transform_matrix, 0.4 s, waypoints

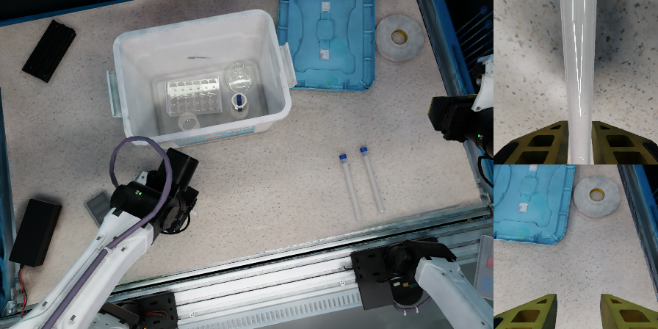R 291 -376 230, 66 -9 -74, -13 -99 0, 27. L 215 148 50, 2 -3 -100, 75 -66 3, 13. Camera 172 13 761, 15 -3 -99, -20 -98 0
right matrix: 0.736 -0.135 0.663 0.291 -0.097 -0.991 -0.093 -0.376 0.670 0.004 -0.742 0.230; gripper: 0.027
left matrix: 0.662 0.749 0.020 0.215 0.749 -0.662 -0.029 0.148 -0.008 0.034 -0.999 0.050; gripper: 0.013

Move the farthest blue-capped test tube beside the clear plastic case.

right matrix: 0.736 -0.135 0.664 0.291 -0.097 -0.991 -0.093 -0.376 0.670 0.004 -0.742 0.231
left matrix: 0.945 0.328 0.004 0.167 0.328 -0.945 -0.013 0.222 -0.001 0.013 -1.000 0.050; gripper: 0.006
